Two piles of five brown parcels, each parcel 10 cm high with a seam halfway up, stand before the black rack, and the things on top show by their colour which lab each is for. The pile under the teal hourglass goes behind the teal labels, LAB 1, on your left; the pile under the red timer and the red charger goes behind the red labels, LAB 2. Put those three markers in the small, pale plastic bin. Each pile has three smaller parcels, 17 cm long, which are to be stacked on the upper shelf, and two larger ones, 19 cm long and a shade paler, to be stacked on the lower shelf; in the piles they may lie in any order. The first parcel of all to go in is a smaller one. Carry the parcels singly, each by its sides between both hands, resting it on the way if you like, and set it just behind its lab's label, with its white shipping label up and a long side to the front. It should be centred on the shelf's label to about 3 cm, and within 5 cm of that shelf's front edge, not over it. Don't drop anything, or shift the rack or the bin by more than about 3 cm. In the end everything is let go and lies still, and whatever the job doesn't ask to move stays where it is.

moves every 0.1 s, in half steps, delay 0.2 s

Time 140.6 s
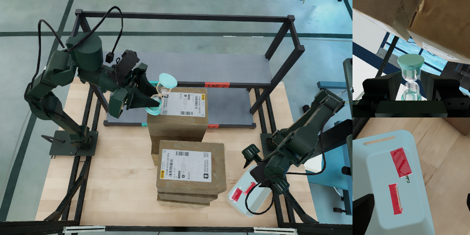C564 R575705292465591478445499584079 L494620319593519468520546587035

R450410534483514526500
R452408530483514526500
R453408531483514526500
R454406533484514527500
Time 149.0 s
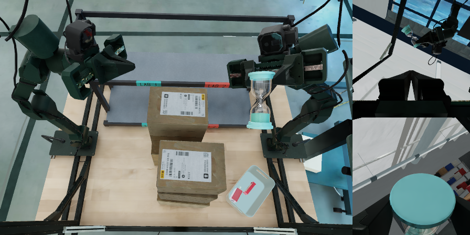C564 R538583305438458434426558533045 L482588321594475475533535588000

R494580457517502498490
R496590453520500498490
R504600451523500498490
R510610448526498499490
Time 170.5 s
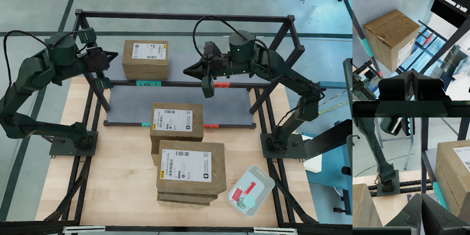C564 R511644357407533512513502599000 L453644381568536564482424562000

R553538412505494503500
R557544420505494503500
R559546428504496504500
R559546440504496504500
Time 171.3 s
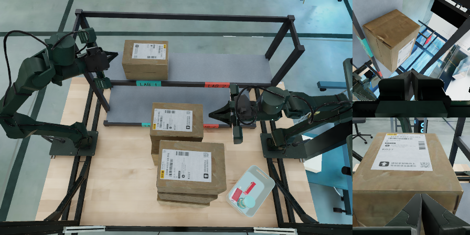C564 R533660328404527507506495600000 L453644381568536564482424562000

R507506496
hold
hold
hold
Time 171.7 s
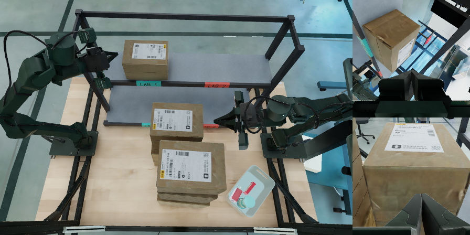C564 R535662326404527506505495600000 L453644381568536564482424562000

hold
L506502495499502499500
L521508481493506493500
L540518461487512488500
L557528441477516483500
L565536420471520480500
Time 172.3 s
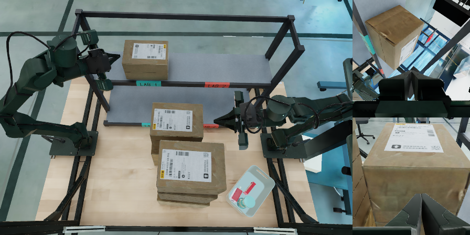C564 R535662326404527506505495600000 L457646377572536559482427566000

L565542402467522478500
L560544387464524481500
L549546378464524484500
L537546376463522485500
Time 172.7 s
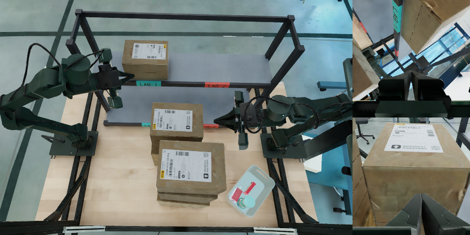C564 R535662326404527506505495600000 L471655358585536539485446583000

L525542384465520488500
L513536400469518493500
L504526424478514496500
L501516453486508496500
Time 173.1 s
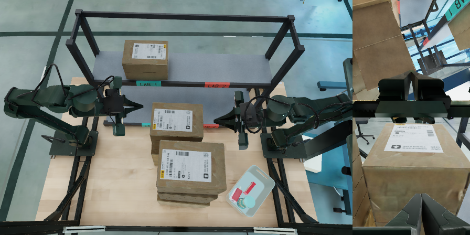C564 R535662326404527506505495600000 L477663334592536517495468595000

L498506483494502500500
hold
hold
hold
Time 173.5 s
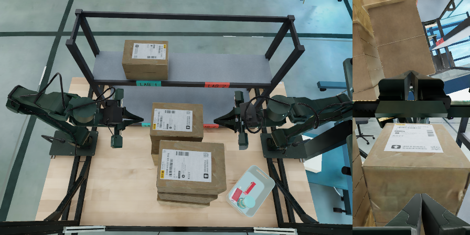C564 R535662326404527506505495600000 L477665328592536512498474596000

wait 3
R490506501 L508502500
R482514500 L514504498499500499500
R476518500501502501500 L516504497
R476520500 L517506498
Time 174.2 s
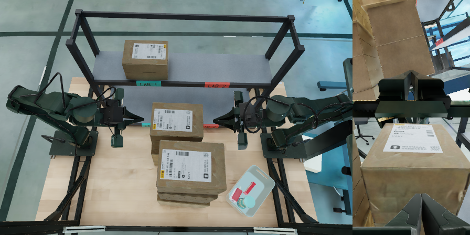C564 R534663326404527507506496600000 L478666328592536513497474597000

R479518500 L516504497500498500500
R476514500 L516504497
R473510500 L517504501
R482506500 L511502501
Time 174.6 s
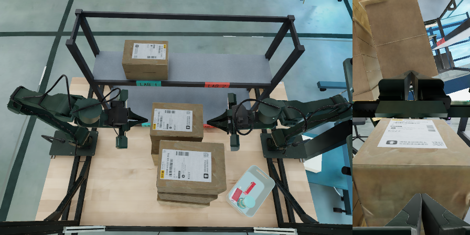C564 R529666327404526508507495600000 L481667327592536513496474597000

R486504499 L514506498
R482506500 L521510497500502503500
R483504499 L521510497
R489490499 L514492498
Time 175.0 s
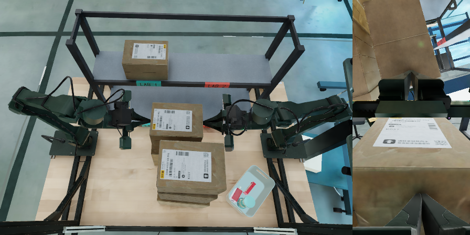C564 R526667327404526508507495600000 L483667328593536513496475597000

R496476498 L506476498
R482452534500506503500 L491456532500496500500
R466438567500510503500 L476446567500490500500
R458432585500514503500 L468438585501488501500
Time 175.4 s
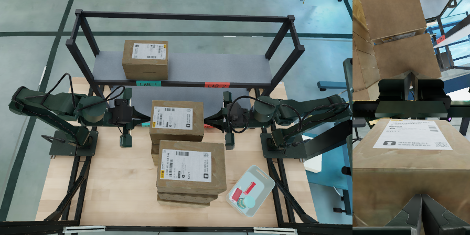C564 R525661329403524509508496600000 L483662330592536514495475597000

R457436584500514503500 L467434583499490501500
R458438583500514503500 L467434586499490501500
R458438585501514501500 L468436585500490500500
R457440584501512501500 L468436585500490500500
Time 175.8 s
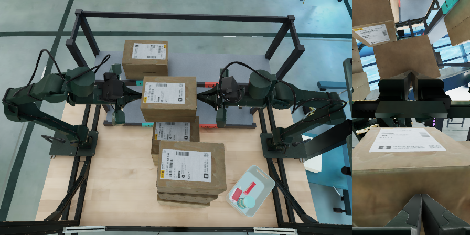C564 R518648345404522518518497598000 L476651346591536522487475596000

R458438583500512503500 L468436585500490500500
R473466548501506501500 L484462549
R485494510 L502490514
R490510495 L509504498
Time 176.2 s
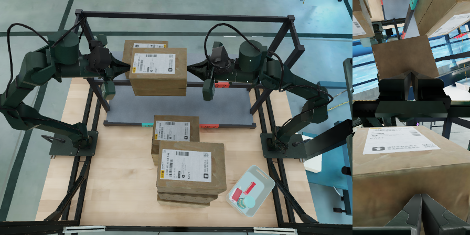C564 R511637362406520528528496596000 L468638362589535530479474594000

R489508494 L510506499
R490510495 L509506498
R492510494 L509506498
R492508494 L510504499
R490508495 L510506499
R492506494 L509504498
R490508495 L509506498
R486508505499500499500 L504504510499500501500
R482504516 L499502520
R480504520500502500500 L496500525498498504500
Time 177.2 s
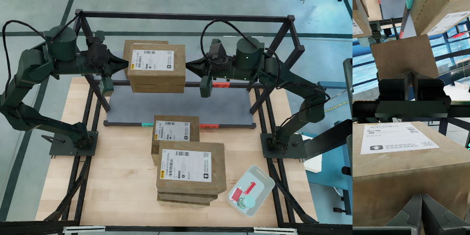C564 R510637364407521529529496596000 L468636364588535531478474594000

R479504521500502500500 L494500524
R479506521500502500500 L496500522499498501500
R479504521499502501500 L497502524499498501500
R480506520500502500500 L497500524
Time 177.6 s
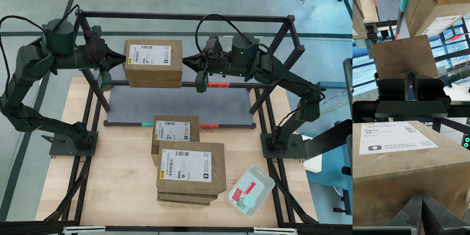C564 R507636369408520532532496595000 L465636369587537533475473593000

R478506520500502500500 L494500524500498503500
R478508520500502500500 L493504525498498504500
R479508521500502500500 L494506527498496504500
R479508521500502500500 L494504527498498504500
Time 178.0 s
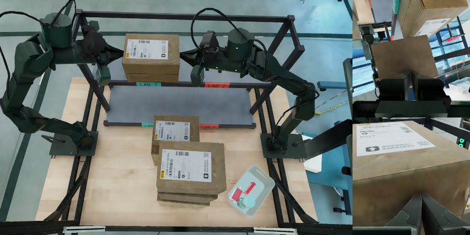C564 R505636375409519536536497593000 L462635374585538537472473592000

R479508521500502500500 L496504525498498504500
R478510520500502500500 L494504527498498504500
R478508517499502501500 L494504524498498504500
R479510516499502501500 L496506522500498506500
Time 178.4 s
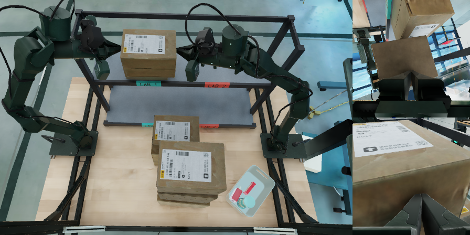C564 R503637381410519539539497592000 L460636379582540540469472591000

R479512519500502500500 L495506521500496506500
R478512520500504500500 L493508522500496506500
R479510519 L492506524500496506500
R479510516500502500500 L492506524501498507500
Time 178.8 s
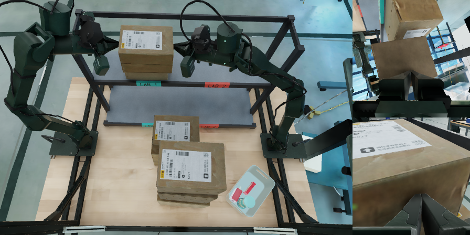C564 R500639386412518543543497590000 L457636384579543544467470589000

R479512519500504500500 L493506522501498507500
R479510516 L493504519500498506500
R482508519499502501500 L493506522498496507500
R481510517499502501500 L494506524498496510500
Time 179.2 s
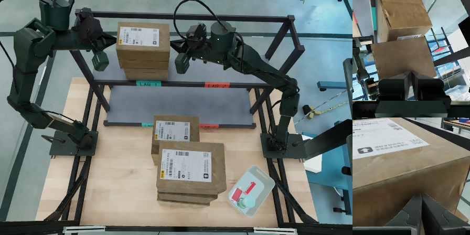C564 R497640391414518547547497588000 L454637389575546547465468588000

R479510519500504500500 L493508525499498511500
R481508517501504501500 L493508525499498511500
R487506509 L499506517500498506500
R492512500 L504512504
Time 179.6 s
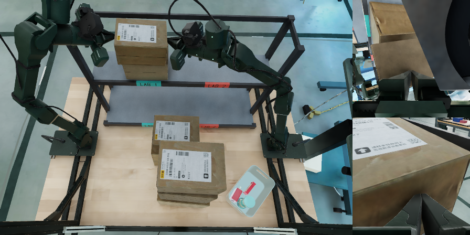C564 R495642396415518550550497586000 L452638393570551550464465587000

R491520492 L506520500
R491522490 L508522500
R489522488 L510520499
R502514490 L499508499
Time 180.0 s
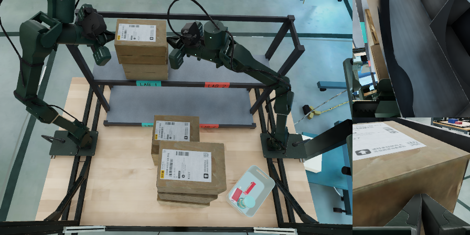C564 R495643398416516552552498585000 L451642396567554551463465586000

R512506495499498499500 L487502498499502501500
R506506495 L492498497
R512494492 L486486494
R519482488 L481474493
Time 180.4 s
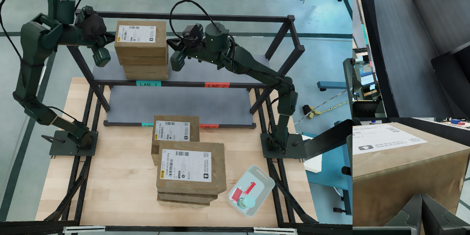C564 R496645396415517550551498586000 L451643396568554549465466587000

R532460458503492497500 L481452455505498488500
R542438430507486496500 L490438420508494479500
R546432413510482496500 L491430403511492474500
R547432415510482496500 L488430406511490474500
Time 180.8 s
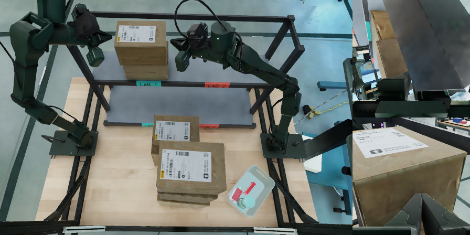C564 R501638389413518546546496588000 L448635387571548551461466586000

R527462449506488498500 L492458446505492485500
R509486484 L495484483500496494500
hold
hold
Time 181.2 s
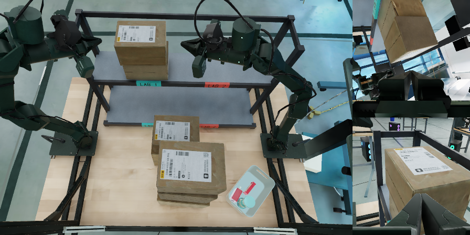C564 R507628378410516540539491592000 L446625375573536558452467581000

hold
hold
hold
R499502496
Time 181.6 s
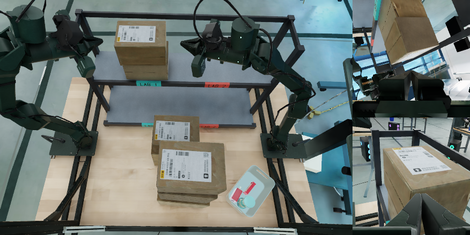C564 R507629379410517540539491592000 L447626376573538557453467582000

R499506490
R500512479499496499500
R499518472500496497500
R501522462501494499500
R501530453503492497500
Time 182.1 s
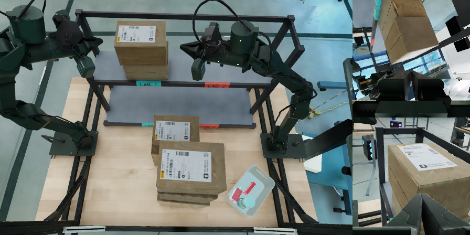C564 R507631376409518538537491592000 L447626376573538557453467582000

R507536448503490497500
R508544442502490496500
R512552438502490496500
R518558436504488496500
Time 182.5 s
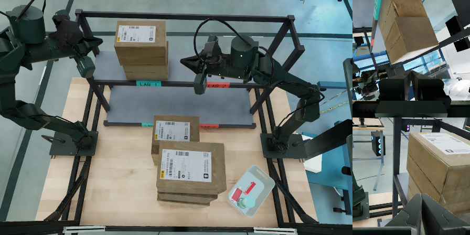C564 R507638364407519532530489595000 L447626376573538557453467582000

R524564433504488496500
R528568432504488496500
R532574434502488496500
R536578438504486496500
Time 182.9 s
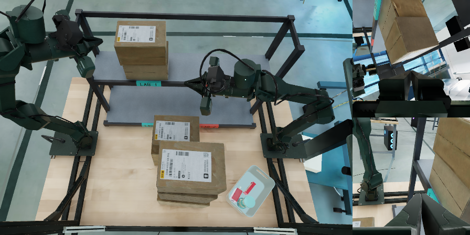C564 R511649352406522525523486596000 L447626376573538557453467582000

R540580443504486496500
R541582444504488496500
R542580451503490497500
R544578456503490497500
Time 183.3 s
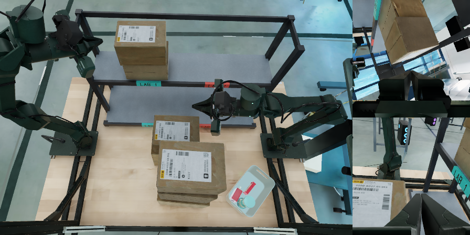C564 R520667338404524516512483598000 L447626376573538557453467582000

R543570464503490497500
R539562468503490497500
R533556476503492497500
R527546482504494499500
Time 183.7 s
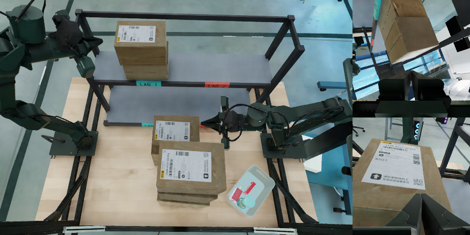C564 R529681330404526509504481598000 L447626376573538557453467582000

R521532487
R512518492
R506506498
hold
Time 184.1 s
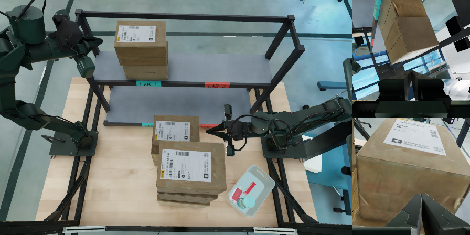C564 R533689327404526507501479598000 L447626376573538557453467582000

hold
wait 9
L503502500
L513508496500504500500
L525516491497508500500
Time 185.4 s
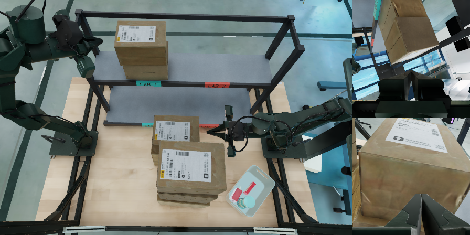C564 R533688327404526507501479598000 L447626376573538557453467582000

L535524488494510500500
L545534481493512501500
L552544475492514500500
L559554467492516500500
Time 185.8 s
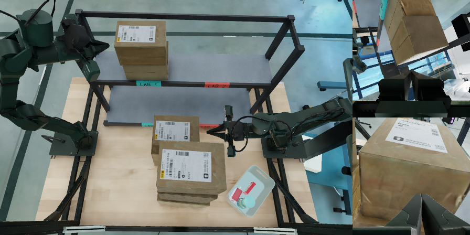C564 R533688327404526507501479598000 L453630373577539550459469586000

L562564458490518501500
L564572448490520501500
L559580440490520504500
L554586431490520504500
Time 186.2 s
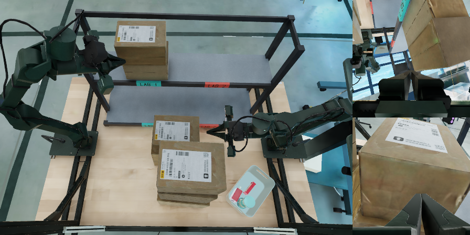C564 R533688327404526507501479598000 L465643365582542538470475592000

L544592426491520502500
L538596423491520502500
L527596422491518502500
L517592423491518502500
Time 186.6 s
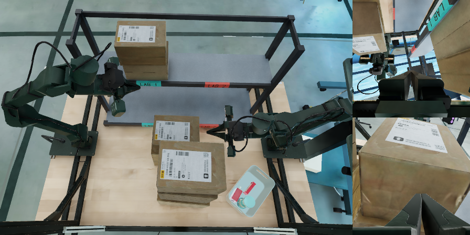C564 R533688327404526507501479598000 L475661350586546523485480597000

L508588428494516502500
L504582438494514502500
L497572446496512501500
L494558457497510503500
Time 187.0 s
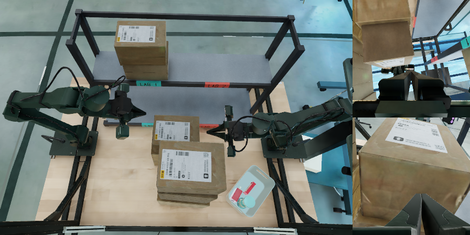C564 R533688327404526507501479598000 L477679335587549510497485599000

L496544469499508501500
L497526481
L499508493
hold
